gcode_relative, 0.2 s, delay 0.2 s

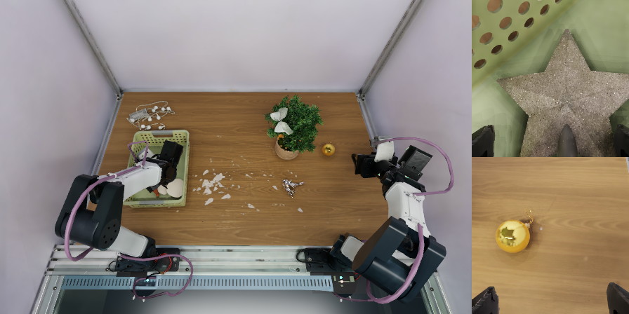R 309 -416 136, 81 8 -59, 9 -100 -1, 64. L 296 327 33, 39 51 -77, 76 -64 -4, 71. Camera -112 19 849, 51 0 -86, 0 -100 0

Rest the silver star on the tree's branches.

T1 G91 G1 X0.0 Y0.0 Z0.0 A0.0 B0.0 C0.0 S64.3
T2 G91 G1 X1.3 Y1.8 Z-3.4 A0.1 B0.1 C0.2 S71.4
